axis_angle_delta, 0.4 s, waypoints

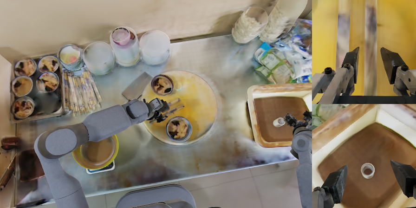R 334 -722 214, 46 -45 -77, -69 -72 0, 66. L 496 -144 69, 15 -47 -87, -95 -32 1, 32. Camera 151 -38 1280, 32 -5 -95, -16 -99 0

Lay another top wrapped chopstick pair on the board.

right position: 0.0 0.0 0.0; rotation: 0.24 -0.11 0.97 0.7
left position: -0.5 1.5 7.3; rotation: -0.72 0.27 -0.64 0.2; gripper: 4.2
